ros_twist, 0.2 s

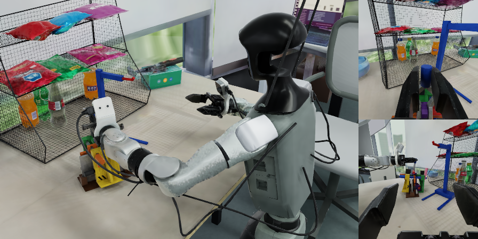R 298 -124 152, 55 80 24, 83 -56 -1, 81. L 451 152 195, 88 -47 0, -47 -88 2, 14. Camera -261 819 710, 48 -73 -49, -84 -55 0

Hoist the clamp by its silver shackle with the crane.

right_twist: {linear: {x: 0.000, y: 0.000, z: 0.000}, angular: {x: 0.00, y: 0.00, z: 0.00}}
right_gripper: {position: 0.082}
left_twist: {linear: {x: -0.018, y: 0.004, z: 0.033}, angular: {x: -0.07, y: -0.18, z: -0.01}}
left_gripper: {position: 0.000}
